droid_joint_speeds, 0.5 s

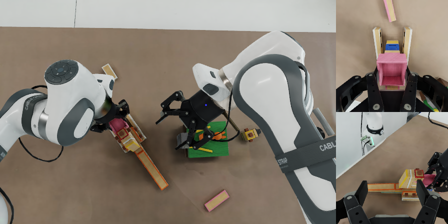R joints 36 18 -22 -90 59 82 -117, 476 -10 293, -51 67 -54, 80 61 1, 80. L joints -4 15 -22 -107 -7 112 -54, 524 162 104, -21 -14 -97, 58 -82 -1, 52. Camera 452 1 864, 15 -2 -99, 0 -100 2

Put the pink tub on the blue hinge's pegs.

[0.00, 0.00, 0.00, 0.00, 0.00, 0.00, 0.00, 0.09, 0.00, 0.02, 0.00, -0.01, 0.00, 0.02, 0.00, 0.85]
